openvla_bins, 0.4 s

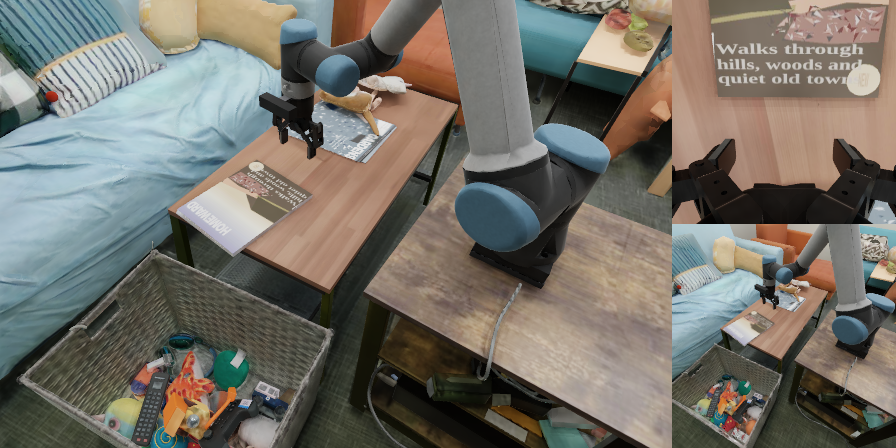R -98 -191 1062, -7 70 71, -78 -49 40, 85. Camera 725, 7 -70 -71

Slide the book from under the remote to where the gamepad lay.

128 124 124 128 128 128 255
